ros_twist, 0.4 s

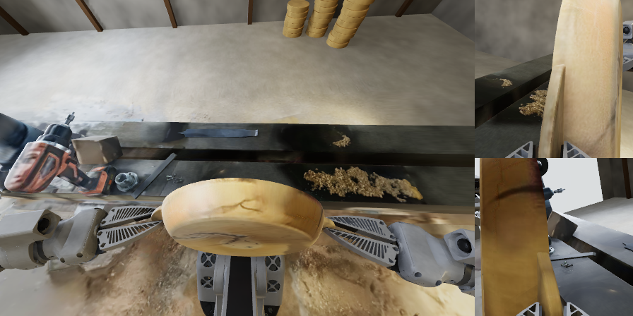R 232 -202 201, 28 94 -21, 92 -32 -21, 16. L 234 198 205, 26 -95 -19, -93 -30 22, 18. Base. Camera 215 2 563, 45 4 -89, 4 -100 -2

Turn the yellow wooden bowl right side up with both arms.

right_twist: {linear: {x: 0.018, y: -0.002, z: 0.014}, angular: {x: -0.34, y: -0.57, z: 0.16}}
right_gripper: {position: 0.000}
left_twist: {linear: {x: 0.016, y: 0.001, z: 0.015}, angular: {x: 0.32, y: -0.57, z: -0.16}}
left_gripper: {position: 0.000}
cmd_vel: {linear: {x: 0.000, y: 0.000}, angular: {z: 0.000}}
